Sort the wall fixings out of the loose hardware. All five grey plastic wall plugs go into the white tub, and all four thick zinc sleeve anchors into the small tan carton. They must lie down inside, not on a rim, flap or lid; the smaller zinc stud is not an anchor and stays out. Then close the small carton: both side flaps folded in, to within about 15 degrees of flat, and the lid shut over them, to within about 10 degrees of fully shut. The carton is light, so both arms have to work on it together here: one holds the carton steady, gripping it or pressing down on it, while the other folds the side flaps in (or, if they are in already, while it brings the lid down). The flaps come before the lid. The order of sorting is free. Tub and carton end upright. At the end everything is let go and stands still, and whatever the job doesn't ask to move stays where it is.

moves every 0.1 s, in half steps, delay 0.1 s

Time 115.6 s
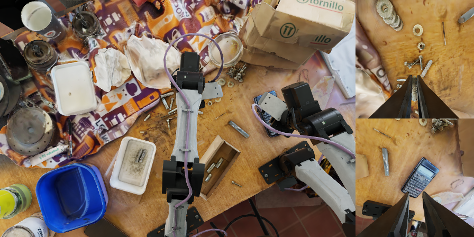C587 R578710260496599512557492582025 L511726273517598491526486404009

L386424405510442513492
L378444397512440514492
L376456398513438516492
L376472398515438517492
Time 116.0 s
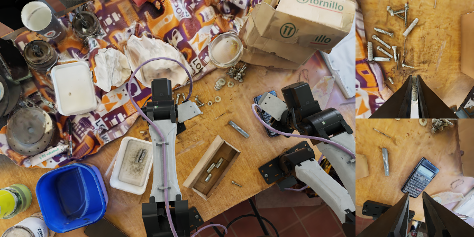C587 R578710260496599512557492582025 L491718251513599490555484418009

L375484400514440519492
L381510407514444519492
L386530415516448520492
L406546435516458520492
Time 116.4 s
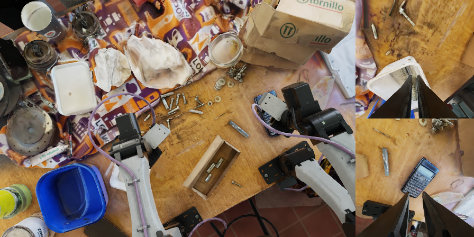C587 R578710260496599512557492582025 L471719230509599491580487441009

L419552455518468518492
L437542485521480517492
L448530500521486517492
L459514515519492517492
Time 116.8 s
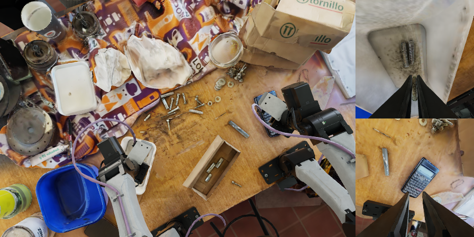C587 R578710260496599512557492582025 L461730217507599491591490459009

L469508517518496514492
L480500518515500511492
L487498516511502509492
L489494515512502507492
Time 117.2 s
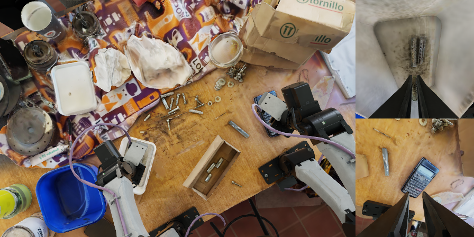C587 R578710260496599512557492582025 L457732217504600494592494462009

L492492514510502506492
L493492512510502506492
L495492513510502506492
L495490513508502506492
